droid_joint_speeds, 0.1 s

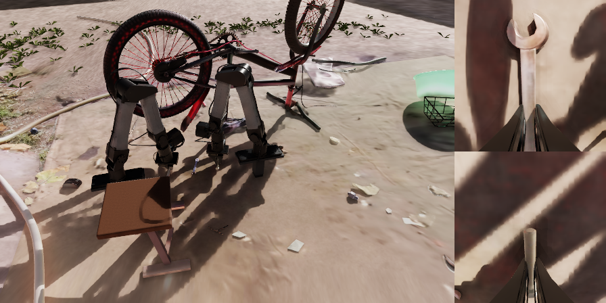R joints 56 107 28 -11 0 76, 113 -140 22, -1 1 -100, -35 -94 0, 9. L joints -64 113 28 8 -13 -43, 153 93 15, 31 -10 -94, -32 -95 0, 13. Camera -1000 119 951, 77 -21 -60, -27 -96 0

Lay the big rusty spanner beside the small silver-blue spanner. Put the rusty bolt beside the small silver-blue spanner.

[0.00, -0.02, -0.01, 0.01, 0.00, 0.00, 1.00, 0.00, 0.00, 0.00, 0.00, 0.00, 0.00, 1.00]
